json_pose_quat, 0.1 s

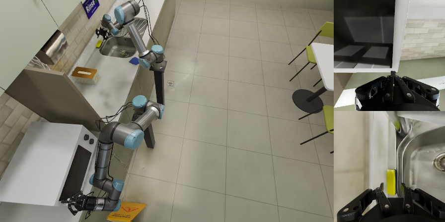R 714 -497 82, 53 1 -85, -85 -1 -53, 58. L 210 1052 257, 81 11 57, -14 99 1, 1. Camera -353 928 1293, 10 -47 -87, -98 -21 0
{"right": {"position": [0.714, -0.497, 0.082], "rotation": [0.197, -0.685, 0.675, -0.193], "gripper": 0.058}, "left": {"position": [0.210, 1.052, 0.257], "rotation": [0.884, -0.029, 0.462, 0.062], "gripper": 0.001}}

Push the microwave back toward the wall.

{"right": {"rotation": [0.196, -0.684, 0.675, -0.193]}, "left": {"position": [0.213, 1.053, 0.257], "rotation": [0.885, -0.029, 0.461, 0.062], "gripper": 0.000}}
